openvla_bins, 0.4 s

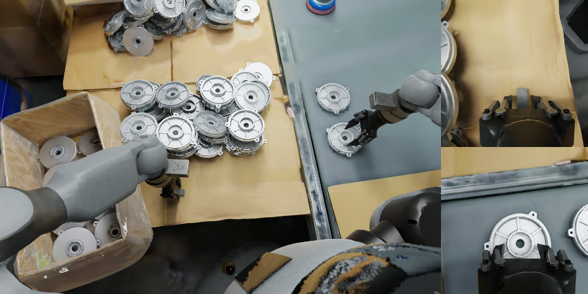R 426 -35 1046, -28 35 89, 5 -93 38, 60. L -132 141 993, 15 39 91, -6 92 -39, 35. Camera 983, 0 -38 -92

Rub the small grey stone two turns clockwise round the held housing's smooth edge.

128 124 118 127 128 128 151 128 125 118 128 128 128 90
